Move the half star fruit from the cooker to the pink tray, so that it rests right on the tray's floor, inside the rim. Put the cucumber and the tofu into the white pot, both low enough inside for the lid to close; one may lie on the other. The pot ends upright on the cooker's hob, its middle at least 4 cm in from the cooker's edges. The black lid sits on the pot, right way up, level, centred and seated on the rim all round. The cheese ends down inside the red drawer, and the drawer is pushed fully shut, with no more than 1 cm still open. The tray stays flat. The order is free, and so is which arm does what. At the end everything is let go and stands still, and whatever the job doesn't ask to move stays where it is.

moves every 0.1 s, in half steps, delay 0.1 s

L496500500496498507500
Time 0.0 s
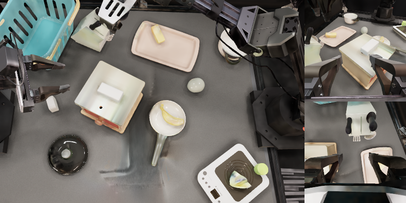C571 R490650355484599506456498410053 L460651314589535528468504595052

L489502499494498513500
L479496507491494522500
L471488514490488529500
L463488522489482535500
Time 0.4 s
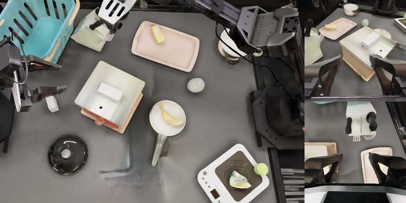C571 R490650355484599506456499410053 L457653314584547527466507594052

L457486528493482537500
L454486531496482536500
L451484532490480533500
L452484530489478532500
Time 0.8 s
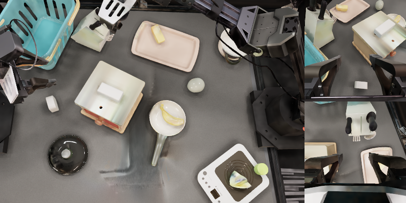C571 R490651355484599506456499410053 L448653319567567532454504589052

L455482529485478530500
R498498477 L456488525481482533500
R498496454 L456490525480480532500
R493486428 L463488520482482527500
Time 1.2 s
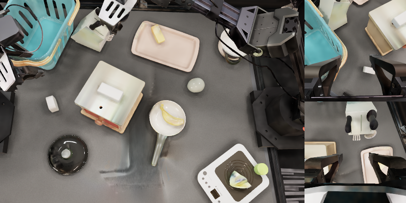C571 R490653354487599506456499410053 L439653323547582532442501582052

R489464410502498505500 L472488515485486522500
R491458406504498506500 L475488514486490520500
R493464432504498506500 L483490512490492511500
R493466437503498508500 L483490512490492511500
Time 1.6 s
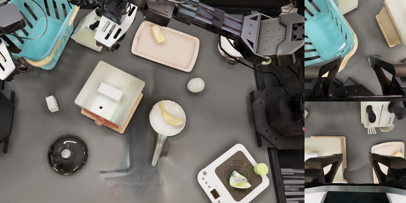C571 R489653340488599506457500410053 L433652325532591527435500576052

R494466430501500507500 L483490512487492513500
R494464421501500507500 L479488514486490515500
R495468433 L485488513490492511500
R495472442502498505500 L488488512494492508500
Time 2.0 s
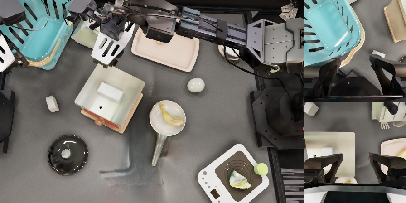C571 R488652329488599506458500409053 L429652327522595521431500572052

R496478454502500505500 L488490510494494508500
R497484461502502505500 L493488510493494505500
R497480465501502507500 L493490510495496506500
R497480470501500507500 L496488509496496503500
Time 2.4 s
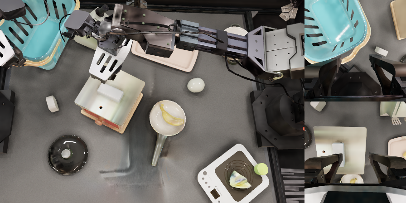C571 R488653321488599507458501409053 L426652328515597516428500570052

R498478472501500507500 L499490506496498503500
R497476474501500507500 L499490506
R495478478501500507500 L499490506499498502500
R497478479499502506500 L499488506497498501500
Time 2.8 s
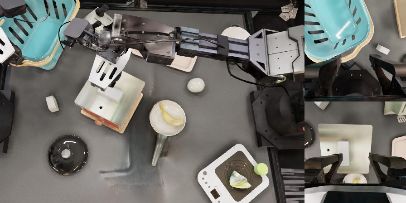C571 R488654318488599507459501409053 L425652328512598514427499568052

R497478479499502506500 L499488506497496501500
R497476483 L501490507
R499476488501500507500 L502490505
R497474492501502507500 L504490504
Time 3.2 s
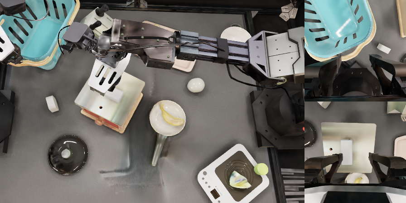C571 R487654315488599507459501409053 L424652329510599512426499567052

R497476492 L506490505
R498472495499502506500 L504490504
R498472495 L504490504
R496476494 L504492504
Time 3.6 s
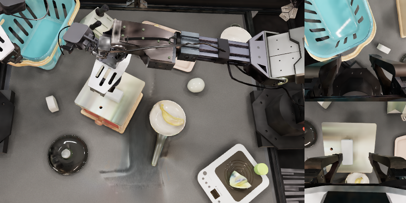C571 R487653315487599507458501409053 L424651329510599512426499567052

R497486496 L502496501
R497488496
R498492499
R497494501
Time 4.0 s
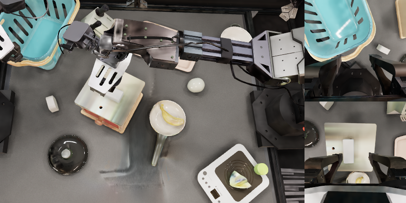C571 R487652315486599507458501409053 L424651329511599513426500567052

hold
hold
hold
hold
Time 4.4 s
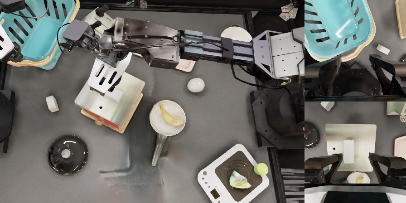C571 R487651314485599507458500409053 L424651329511599513426500567052

hold
R499518488
R498536477
R500552473
R503556477
R504548487501498498500
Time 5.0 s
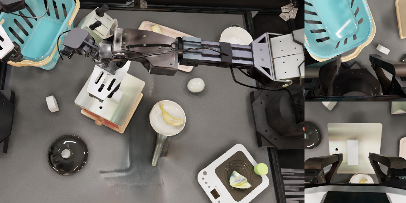C571 R486655311484599507458499409053 L424651329511599513426500567052

R504542496
R506538496
R505532498
R507526499
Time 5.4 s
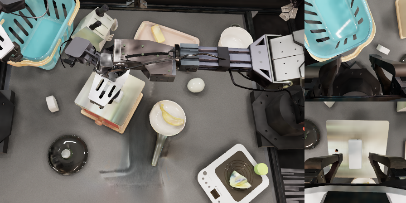C571 R486661310484598507458499409053 L424651329511599513426500567052

R507524499
R506526501
R506528501
R507530499
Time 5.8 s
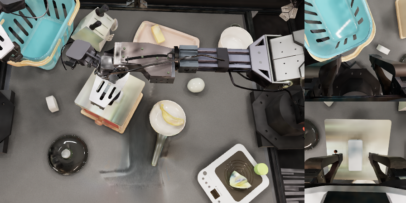C571 R486663310483598507458499409053 L424651329511599513426500567052

R507530499
R508524497
R507520499
R508520502
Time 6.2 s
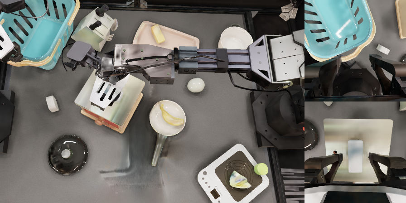C571 R486665310483598507458499409053 L424651329511599513426500567052

R507516499
R507518499
R505514498
R504514500
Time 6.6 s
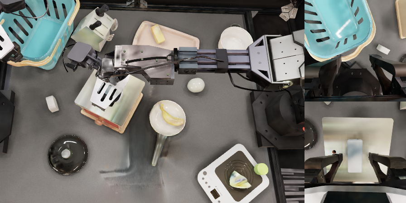C571 R486666310484598507458499409053 L424651329511599513426500567052

R504510502
R501504498
R500504500
R500504500
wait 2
R500504500
R500504500
hold
R500502500500498500492
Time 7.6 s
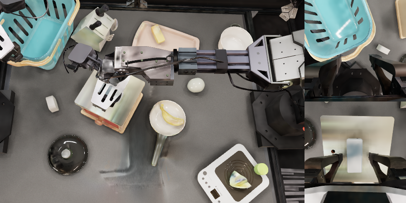C571 R487667310485599507458500409053 L424651329511599513426500567052

R500502500500498500492
R501502498500500500484
R499502502500500500484
R500500500500500500484
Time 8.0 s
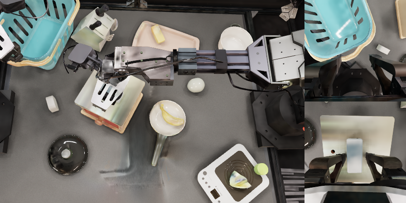C571 R487667310485599507458500409036 L424651329511599513426500567052

R501502498500500500484
R500500500500500500484
R499500502500500500492
R501500498500500500492
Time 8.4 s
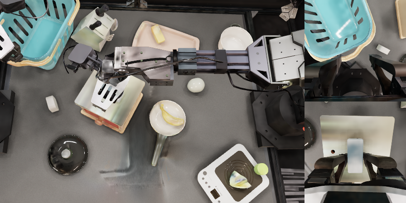C571 R487667310485599507458500409029 L424651329511599513426500567052

R501500498500500500492
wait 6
R504480502
R507458504500498500490
R531454518500492500490
R552452530501488503490
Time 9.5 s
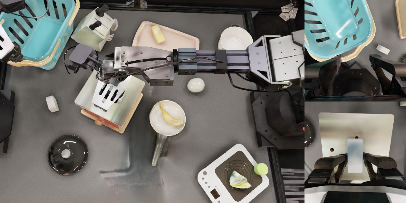C571 R489666310487599507460501409029 L424651329511599513426500567052

R565452545502488505490
R544464542500494504490
R546476543500494504490
R557486542500490504490
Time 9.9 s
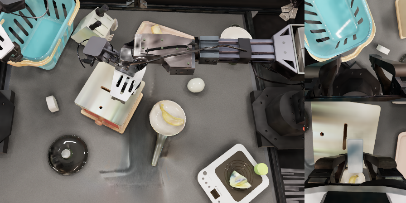C571 R498662315486599506467502406029 L424651329511599513426500567052

R568488547500488504490
R549488540500494504490
R549490540500494504490
R560494541499488502490
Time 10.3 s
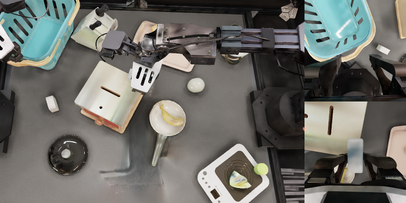C571 R508662320486599505474502403029 L424651329511599513426500567052

R571494546499488502490
R550492538498494504490
R548494537500494504490
R557498537501490503490
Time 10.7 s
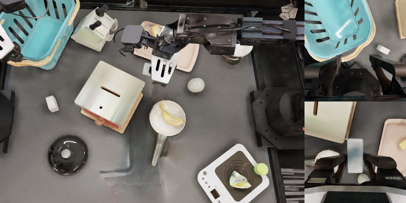C571 R518662326485599504482501402029 L424651329511599513426500567052

R569500545499488502490
R550498538499494502490
R551500536499494502490
R560502536499490502490
